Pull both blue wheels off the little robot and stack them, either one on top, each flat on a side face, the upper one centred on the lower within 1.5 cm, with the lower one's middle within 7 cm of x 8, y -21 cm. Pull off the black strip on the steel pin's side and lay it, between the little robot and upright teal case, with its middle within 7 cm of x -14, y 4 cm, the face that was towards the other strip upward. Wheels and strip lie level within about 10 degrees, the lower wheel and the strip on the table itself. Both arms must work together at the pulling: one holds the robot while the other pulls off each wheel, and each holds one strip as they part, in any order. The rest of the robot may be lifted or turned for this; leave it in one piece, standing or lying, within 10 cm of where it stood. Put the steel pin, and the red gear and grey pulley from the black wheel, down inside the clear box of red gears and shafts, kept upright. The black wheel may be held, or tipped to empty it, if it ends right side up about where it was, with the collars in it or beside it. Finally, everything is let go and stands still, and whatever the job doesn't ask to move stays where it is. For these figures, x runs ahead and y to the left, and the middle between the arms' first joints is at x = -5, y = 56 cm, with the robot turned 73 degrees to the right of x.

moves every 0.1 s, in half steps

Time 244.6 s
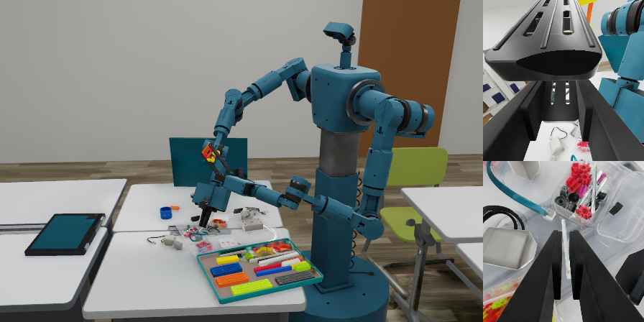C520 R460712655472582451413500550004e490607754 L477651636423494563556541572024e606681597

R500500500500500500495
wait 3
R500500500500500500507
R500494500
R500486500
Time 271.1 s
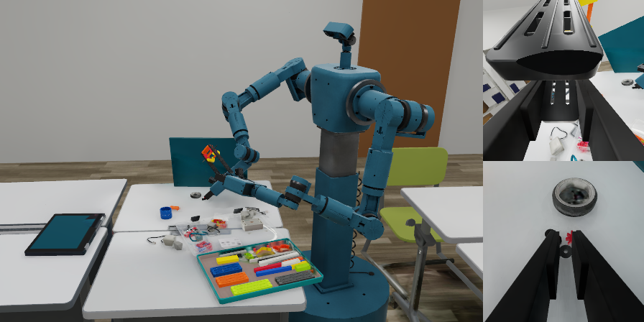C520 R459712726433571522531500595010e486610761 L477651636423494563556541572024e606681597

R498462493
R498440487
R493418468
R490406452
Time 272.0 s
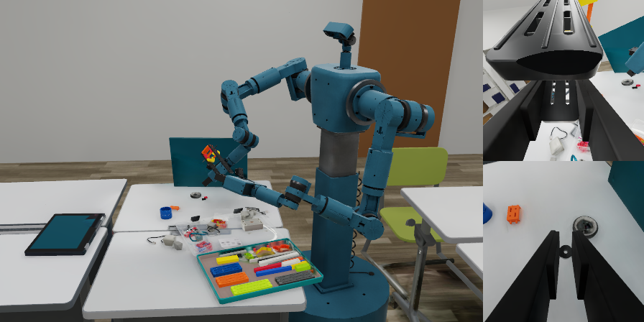C520 R458693719433571522531501595010e486598759 L477651636423494563556541572024e606681597

R492508474499490497500e501500496
R489516449495480496500e504500495
R486520427493470495500e505500491
R483522407493462495500e509500488
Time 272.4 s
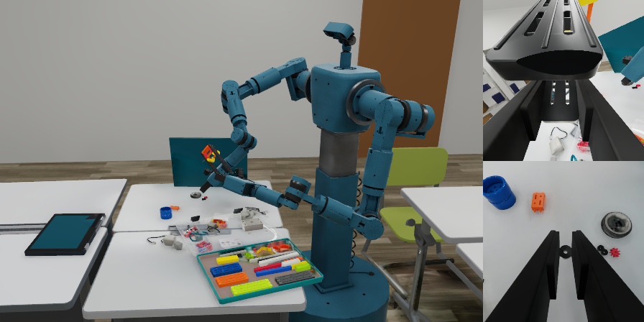C520 R455697706433574507514503599010e486598758 L477651636423494563556541572024e606681597

R483520394492458497500e510500484
R488514385492452497500e510500484
R492508380494448500500e510498484
R498502382494448504500e512500483
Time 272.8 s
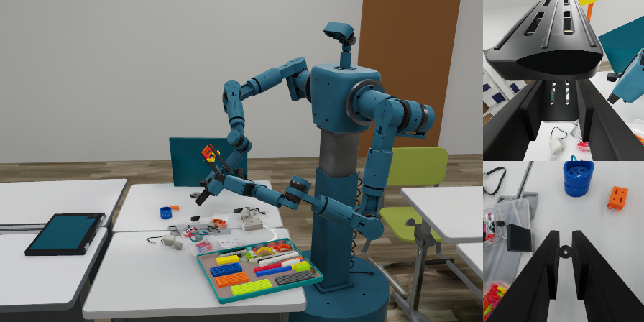C520 R453700680436574477476508597010e488598754 L477651636423494563556541572024e606681597

R504496389495448507500e512500485
R511492400495450507500e509500486
R513490416497456508500e509498488
R514490431499464508500e509500488
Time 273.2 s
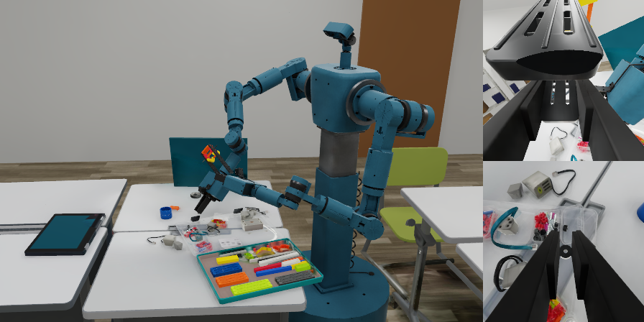C520 R455698659445570454442508581010e490597752 L477651636423494563556541572024e606681597

R513492452498474506500e505500491
R508496473499486502500e503500497
R501498492e501500498
hold
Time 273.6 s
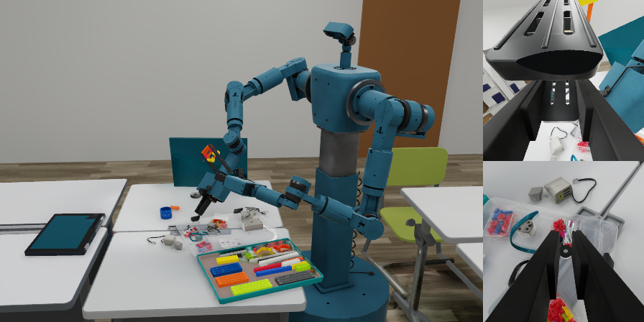C520 R456697654448568448434507575010e491598751 L477651636423494563556541572024e606681597

hold
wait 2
R496504494e503506497
R486516480e510522489
R472526466501498498500e520538480
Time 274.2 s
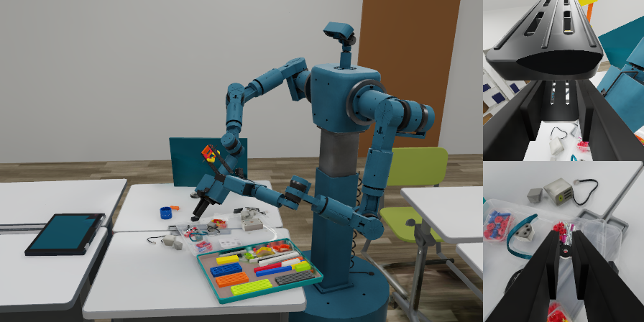C520 R454699651448568448434507575010e493601749 L477651636423494563556541572024e606681597

R463530461e526546475
R458530468e529548472
R466526477498502499500e528542476
R479516488e518528485
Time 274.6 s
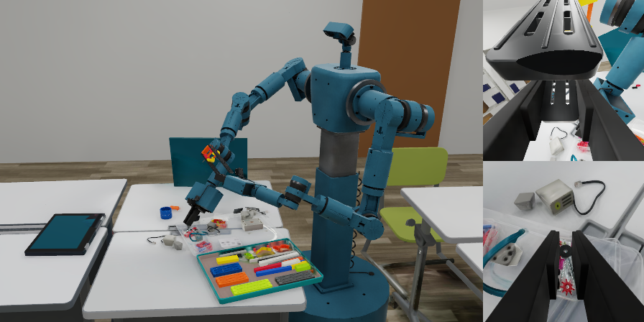C520 R446704645449568448434507575010e498609744 L477651636423494563556541572024e606681597

R493508495e509514493
hold
hold
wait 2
R501508498
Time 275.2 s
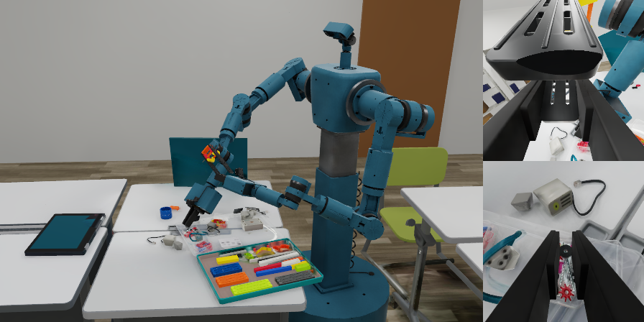C520 R445705645449568448434507575010e498610744 L477651636423494563556541572024e606681597

R503514499
R502510501499500502514
R499502502499500502508
hold
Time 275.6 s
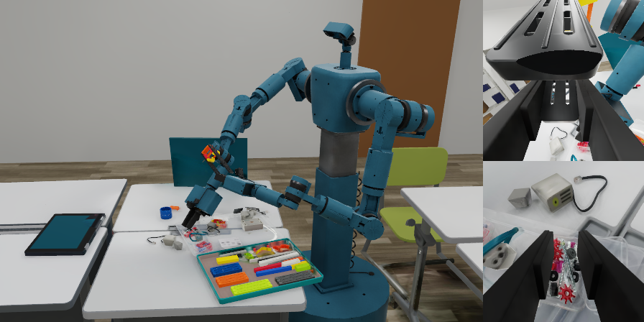C520 R445707645448568448434508575020e499611743 L477651636423494563556541572024e606681597

hold
hold
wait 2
R501488498
R500476500
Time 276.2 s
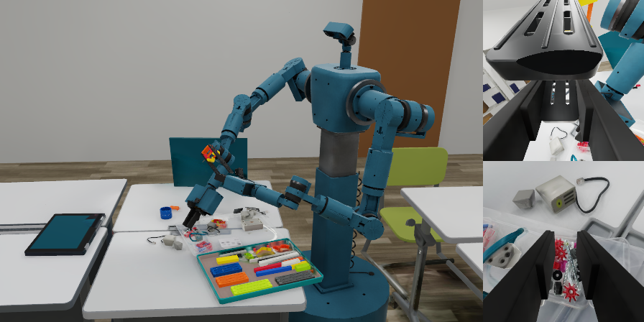C520 R446705644449568447434508574019e498609744 L477651636423494563556541572024e606681597

R500456513500500500515
R500440523500500500515
R501430549502500501506
R505426574
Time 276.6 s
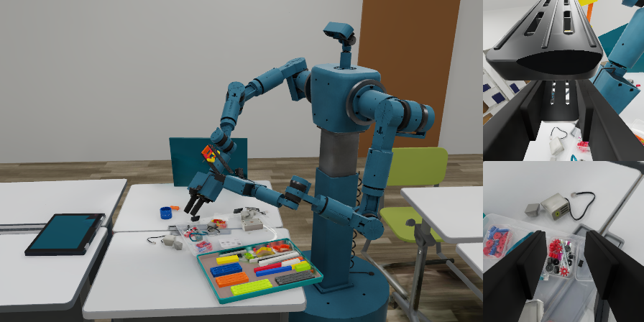C520 R448693651449569448434508575033e492597750 L477651636423494563556541572024e606681597

R498456546
R495486513
hold
hold
